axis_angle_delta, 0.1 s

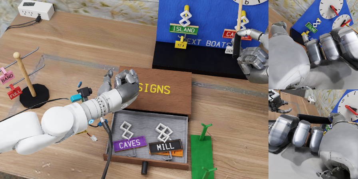R 666 -159 330, 56 82 15, 10 -25 96, 11, tips -38 -150 230, -39 -172 232, -15 -140 134, 6 -140 130, 26 -146 123. L 622 145 169, 97 25 0, 25 -97 0, 50, tips -46 141 226, -46 203 228, -16 156 126, 5 157 121, 24 162 112. Camera 36 -18 883, 59 12 -80, 20 -98 0

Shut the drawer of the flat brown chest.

right position: 0.1 -0.7 0.3; rotation: -0.89 0.03 -0.46 1.1; gripper: 0.0; thumb: 0.0 0.1 0.0; index: 0.0 0.0 0.0; ring: 0.0 0.0 0.0
left position: 0.0 0.0 0.0; gripper: 5.2; thumb: 0.0 0.0 0.0; index: 0.0 -0.1 0.0
